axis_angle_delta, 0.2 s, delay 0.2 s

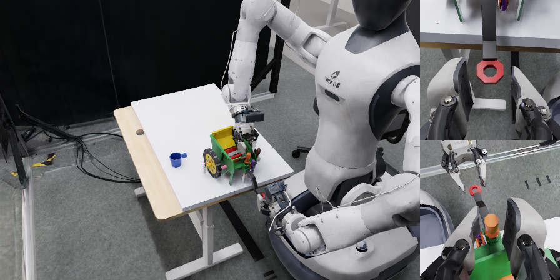R 375 -71 180, 22 85 -48, 97 -24 2, 23. L 365 38 41, 7 -97 -22, -100 -8 0, 38. Camera 880 695 971, -32 -71 -63, -91 41 0

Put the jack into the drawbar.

right position: 0.0 0.1 1.7; rotation: -0.97 0.26 -0.01 16.8; gripper: 2.2
left position: 0.2 -1.1 -0.2; gripper: 0.0
